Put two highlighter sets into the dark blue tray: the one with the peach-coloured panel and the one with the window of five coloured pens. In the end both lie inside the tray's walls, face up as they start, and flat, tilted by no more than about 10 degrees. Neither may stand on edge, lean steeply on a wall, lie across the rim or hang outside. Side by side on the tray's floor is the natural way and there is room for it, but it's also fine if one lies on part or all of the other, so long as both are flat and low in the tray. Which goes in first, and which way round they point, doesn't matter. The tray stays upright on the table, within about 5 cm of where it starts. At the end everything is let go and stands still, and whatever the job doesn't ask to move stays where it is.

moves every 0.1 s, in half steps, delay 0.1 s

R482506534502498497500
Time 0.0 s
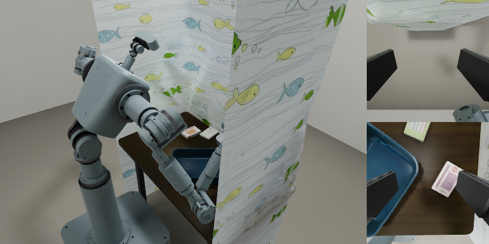C534 R565737501521596518559502419088e515730444 L422691671501600497420499440088e365675693

R463512567504496495500
R450514592505496494500
R444516603508496493500
R441518608508494493500
R442518606506494492500
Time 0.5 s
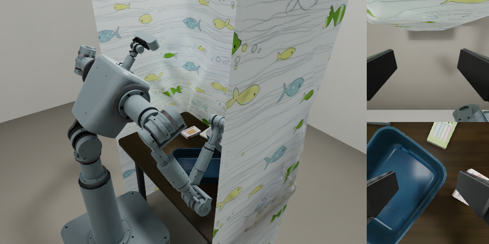C534 R553741526528593524561502421088e507733455 L422691671501600497420499440088e365675693

R440518605505492494500
R439518607506494495500e433508560
R442516606508494493500e425506559
R438518608508494493500
R440518605508494493500
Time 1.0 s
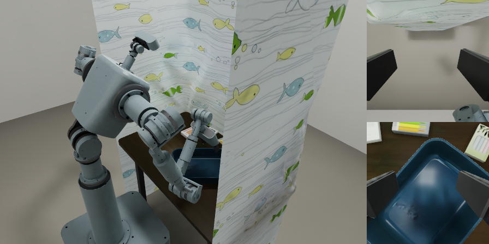C534 R539746556534589532565503424088e493734470 L422691671501600497420499440088e365675693

R440518605506494495500
R440518605505494494500e439490552
R443518605506494492500e439488549
R440522605506494495500
R443522605506494495500
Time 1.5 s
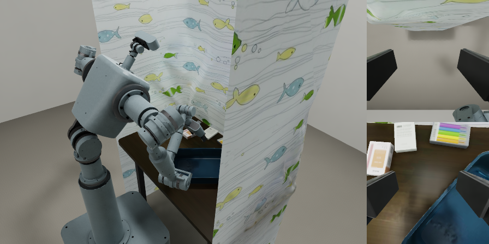C534 R523751586538584540569503428088e481732482 L422691671501600497420499440088e365675693

R445522606508496493500
R446524604508496493500
R447526605508494493500
R449530604506494495500
R468538578
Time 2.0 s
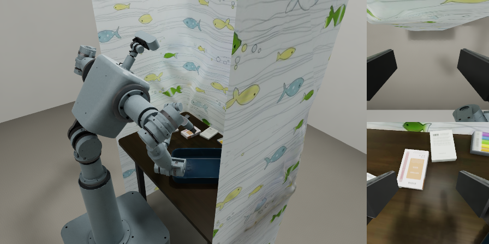C534 R509758616541577548572504431088e475727494 L422691671501600497420499440088e365675693

R485546551501498498500
R495526524e489492512
R499508502e488496503
R500502497
hold
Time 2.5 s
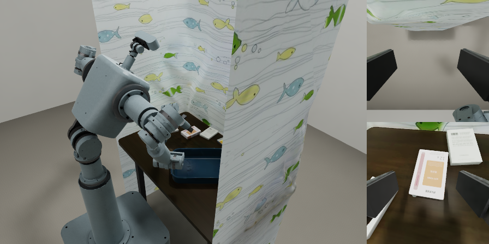C534 R508764623542576549573504432088e474724499 L422691671501600497420499440088e365675693

hold
R501502496
R501502496
hold
R508516503
R516532509
R513534509
R510530507
R506516502
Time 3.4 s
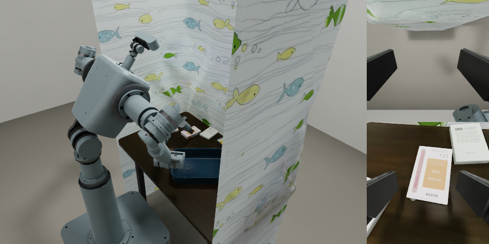C534 R509770626541576550573504432088e474724500 L422691671501600497420499440088e365675693

R503504500
hold
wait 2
R506510499
R507518500
R509528504
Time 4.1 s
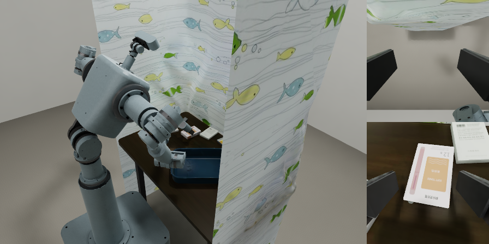C534 R510772626541576550573504432088e475723500 L422691671501600497420499440088e365675693

R511536508
R505522504
R500506500e490498503
Re489498502
hold
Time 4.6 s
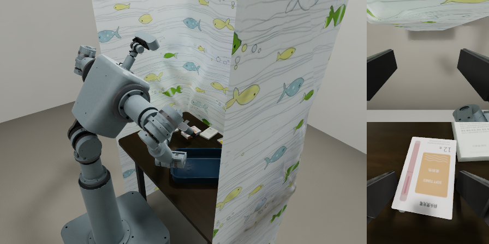C534 R513777627542576549573504432088e476723500 L422691671501600497420499440088e365675693

hold
hold
R500500500498500499472
R500500500498500499472
R500498500500500500480
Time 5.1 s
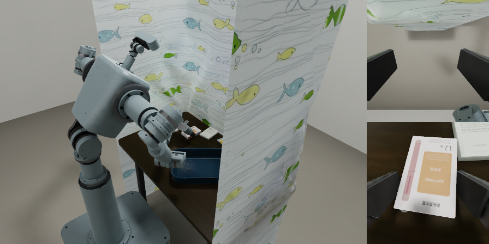C534 R512777627542576549573504432081e475723501 L422691671501600497420499440088e365675693

R501500498500500500480
R500500500500500500480
R500476500
R500454497
R502442491
R503436482
R503462490
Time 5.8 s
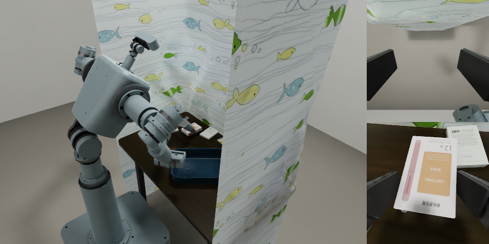C534 R512765625542576549573504432081e475723500 L422691671501600497420499440088e365675693

R501492498
hold
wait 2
R499482467500492500490
R500466436500486500490
R501466411500482500490
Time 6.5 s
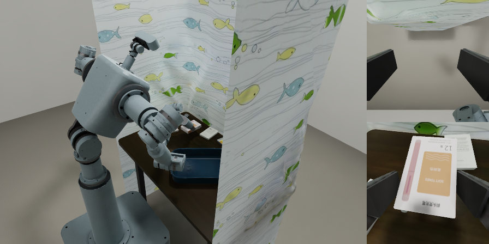C534 R512760618539576552577504436081e476727493 L422691671501600497420499440088e365675693

R499466393498478499490
R499470383500478500490
R503480381500478500490
R502490380498478499490
R503492378500478497490e513518381
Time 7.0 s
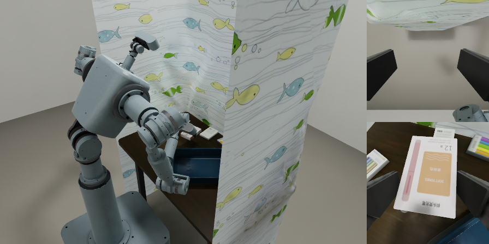C534 R511753588527577558589503455081e481735466 L422691671501600497420499440088e365675693

R504496376501478498490e515510372
R503502378500478500490
R502504375498478499490
R502506375498476499490
R503518378498476499490
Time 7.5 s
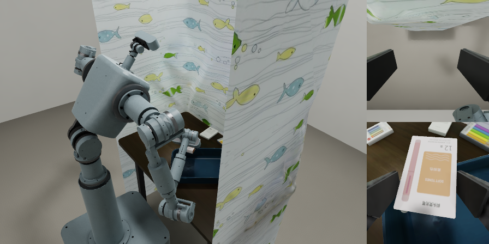C534 R511752555513576564597503477081e487734431 L422691671501600497420499440088e365675693

R503534378496478499490
R502564410496480499490e505446372
R505590439498482499490e495454405
R500584466497492500490
R498568486
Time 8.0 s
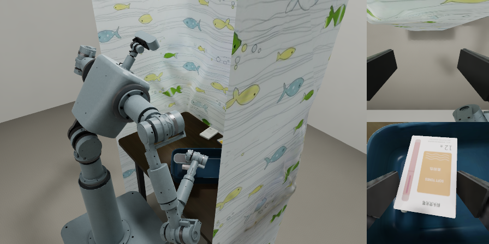C534 R512769534504577563600501493081e491724402 L422691671501600497420499440088e365675693

R497544498
R497528498
R498512499
hold
hold
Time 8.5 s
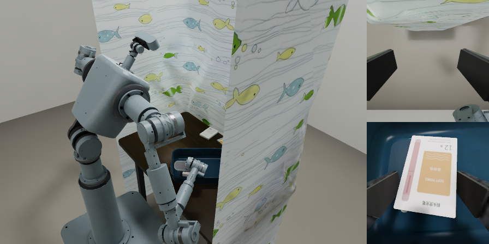C534 R512775535504577564600501493081e489723400 L422691671501600497420499440088e365675693

hold
R500500500500500500514
R502500501500500500509
R500500500500500500506
hold
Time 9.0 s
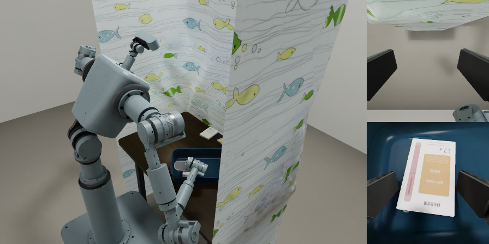C534 R512775535503577564600502493089e490723400 L422691671501600497420499440088e365675693

hold
hold
R500470500
R500438500
R486428532503496500500
R473428564506492499500
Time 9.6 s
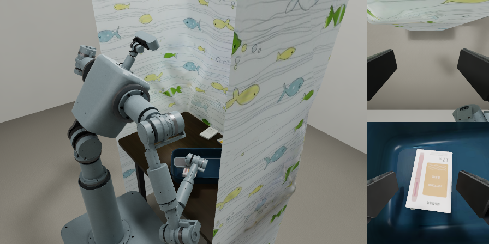C534 R511766536502577563600502494089e490726405 L422691671501600497420499440088e365675693

R464446590508492499500
R457466602508492499500e482544606
R453476607508490499500e478538608
R451482608507490500500
R451486608507492500500
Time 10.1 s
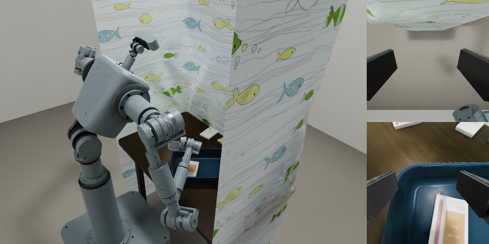C534 R499756563497573569600501502089e489734430 L422691671501600497420499440088e365675693

R452490606507492500500
R450494605507490500500
R449494607507490500500
R449496604507490500500
R450496605507490500500
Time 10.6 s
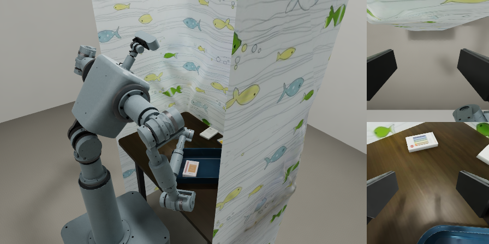C534 R486755591491568573599501511089e485737454 L422691671501600497420499440088e365675693

R450500605506490502500e468492588
R449500607506490502500e462488589
R449502604506492502500
R453504604507492500500
R451510603506490499500
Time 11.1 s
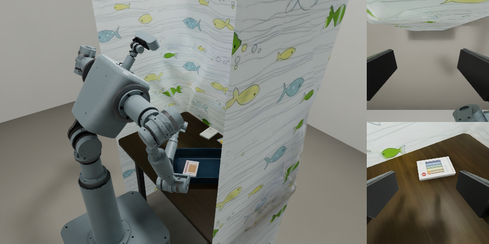C534 R473756620484563576598501520089e479733477 L422691671501600497420499440088e365675693

R450512605504490501500
R452520599506492502500e480468577
R453528597506492502500e477464575
R466540570503494502500
R481552543
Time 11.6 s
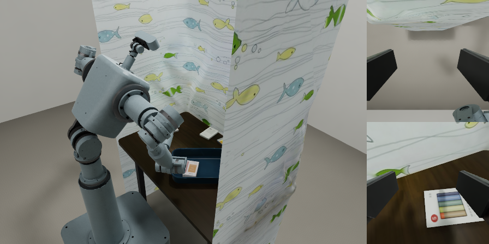C534 R461763645478559578596500527089e477726495 L422691671501600497420499440088e365675693

R492528521
R496506505
hold
hold
hold
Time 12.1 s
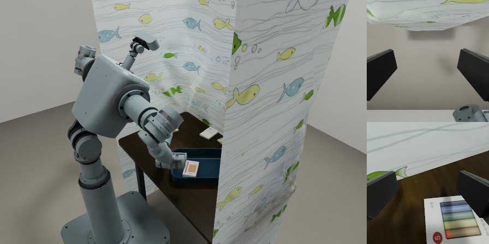C534 R460768647478560577596500527089e477724499 L422691671501600497420499440088e365675693

hold
R498516513500498500460
R497530528500498500460
R498536523500500500460
R498536513500500500472
R499532504500500500487e484494508
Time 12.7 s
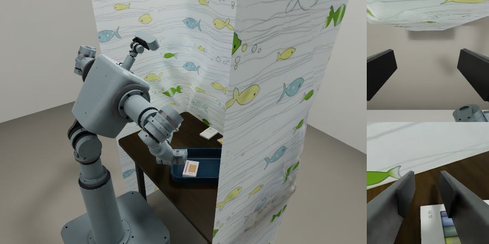C534 R460775652477559577596500528025e477722503 L422691671501600497420499440088e365675693

R500526500e482496504
R500512493
R505504486
R505502479
R503502475
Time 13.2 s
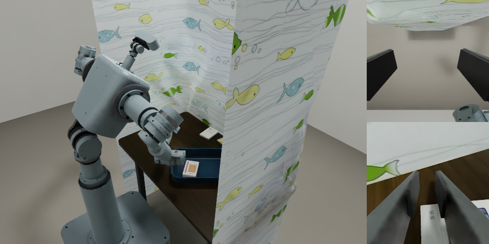C534 R460776651477558578596500528023e475722502 L422691671501600497420499440088e365675693

R506502465
R509500454
R511500451
R515502449e488522452
R517502450e491520451
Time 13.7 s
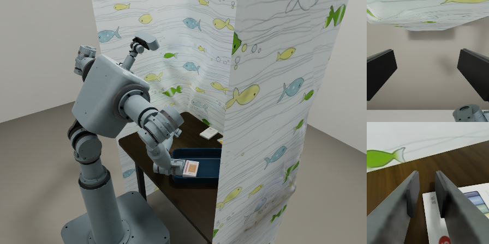C534 R462775639477558578596499529023e474728490 L422691671501600497420499440088e365675693

R518502449
R521504448
R521504451
R524504451
R527504453
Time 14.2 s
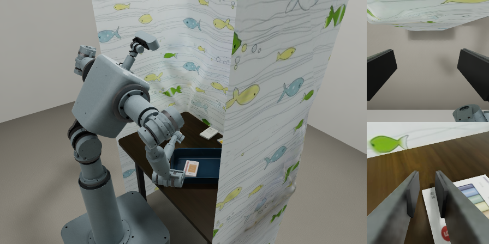C534 R467775626477557579596500528023e475733478 L422691671501600497420499440088e365675693

R526504457
R526502462
R515484479
R505464494
R500476500
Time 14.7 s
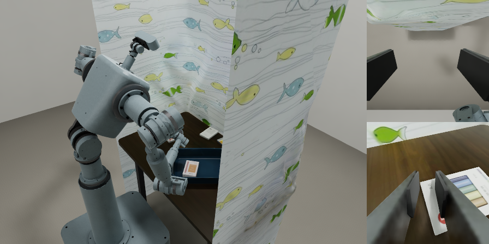C534 R472773618477559578596500528023e476735471 L422691671501600497420499440088e365675693

R499492502
hold
hold
hold
hold
R507492500496524499540
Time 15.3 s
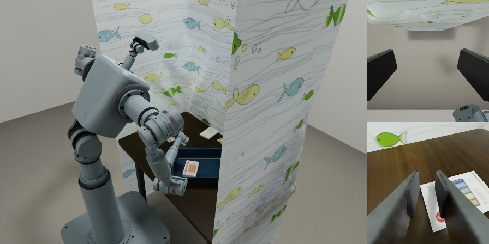C534 R472772618477558578596500528023e472734471 L422691671501600497420499440088e365675693

R513484499490546500540
R507482498487550501540
R507478500489552502528e393468523
R504480501489552505513e410462528
R504478501489550505500
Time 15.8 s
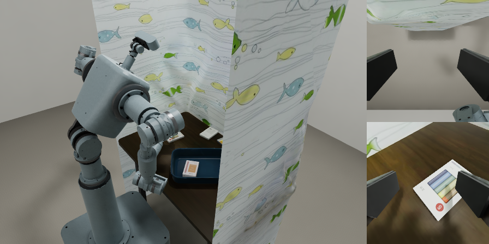C534 R477768618514567572598501480088e453729476 L422691671501600497420499440088e365675693

R508480499491552506500
R510482500491552506500e554508547
R516480499492550504500e609518565
R520476503493550502500
R527494507496534502500
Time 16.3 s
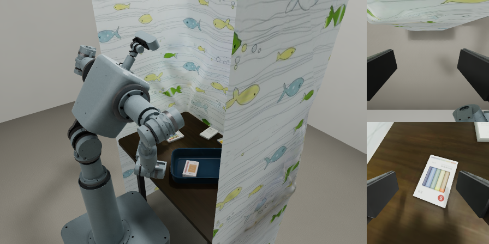C534 R479765615541576550574505433088e455725489 L422691671501600497420499440088e365675693

R538506513498518499500
R518508503499508502500
R506500502
hold
hold
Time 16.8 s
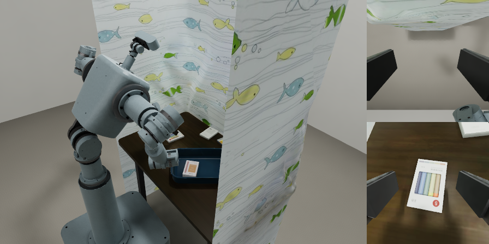C534 R484765617545576547569504427088e468725497 L422691671501600497420499440088e365675693

hold
R505520504
R511542505
R512542507
R510536507e486498499
R505520504e483498500
R500506500
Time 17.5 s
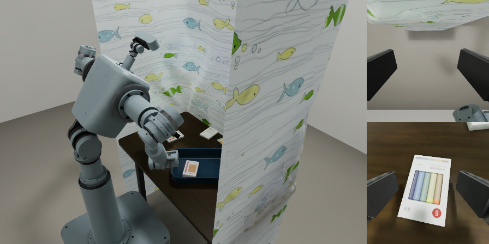C534 R487775618545576546569503427088e468725497 L422691671501600497420499440088e365675693

hold
hold
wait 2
R499504502
R499508504
R502516507
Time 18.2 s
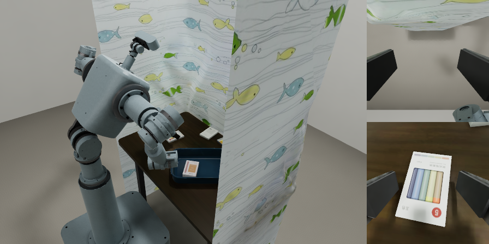C534 R486775619545576546569504428088e467725497 L422691671501600497420499440088e365675693

R505522506
R503514502
hold
hold
hold
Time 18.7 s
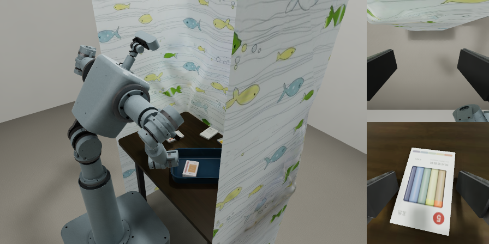C534 R487778620545577546569504428088e468724497 L422691671501600497420499440088e365675693

R500500500500500500472
R500500500500500500472
R500500500500500500482
R500500500500500500482
R500500500500500500482
R501474498
R502450497
